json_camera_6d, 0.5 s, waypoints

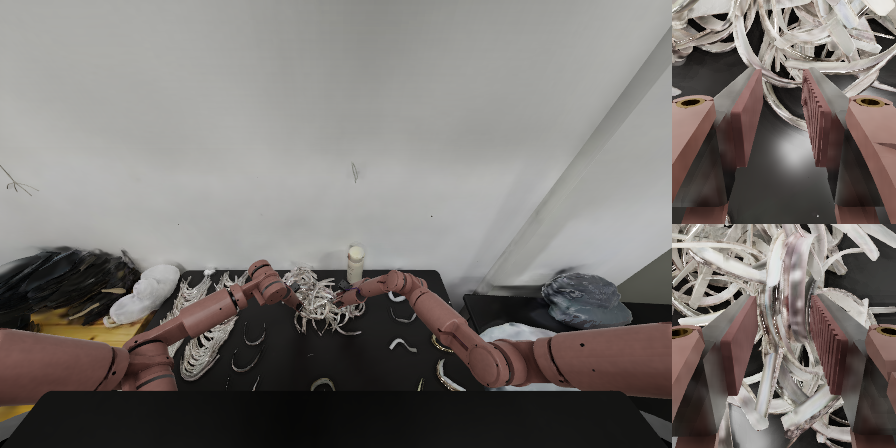R 2 282 866, -47 40 79, 58 -54 61, 29. L -145 306 848, 15 58 80, 82 39 -43, 22. Base. Camera 884, 0 -75 -66
{"right": {"position": [0.002, 0.282, 0.866], "rotation": [-0.667, -0.745, -0.020, 0.579, -0.536, 0.615], "gripper": 0.029}, "left": {"position": [-0.145, 0.306, 0.848], "rotation": [0.557, -0.721, 0.411, 0.816, 0.386, -0.430], "gripper": 0.022}, "base": [0.000, 0.000, 0.000]}

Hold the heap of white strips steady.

{"right": {"position": [-0.007, 0.286, 0.877], "rotation": [-0.669, -0.743, -0.019, 0.581, -0.538, 0.611], "gripper": 0.030}, "left": {"position": [-0.145, 0.306, 0.848], "rotation": [0.557, -0.721, 0.412, 0.817, 0.386, -0.429], "gripper": 0.022}, "base": [0.000, 0.000, 0.000]}
